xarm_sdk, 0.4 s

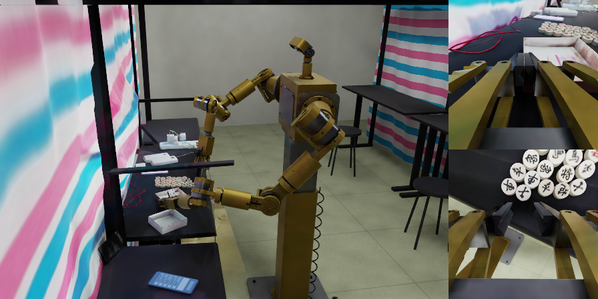R 449 -70 35, 20 11 -97, 46 -89 -1, 34. L 628 147 25, 41 -83 -38, -89 -45 1, 1. Camera 517 1775 860, -10 -93 -34, -99 11 0
right.set_servo_cartesian([448.9, -69.5, 34.8, -179.7, -13.1, 27.1])
right.set_gripper_position(318)
left.set_servo_cartesian([628.5, 147.4, 24.9, 178.0, -67.6, -61.7])
left.set_gripper_position(10)

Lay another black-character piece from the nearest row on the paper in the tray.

right.set_servo_cartesian([453.4, -67.6, 27.5, -179.6, -13.5, 27.4])
right.set_gripper_position(331)
left.set_servo_cartesian([628.6, 147.5, 24.8, 178.0, -67.6, -61.6])
left.set_gripper_position(0)
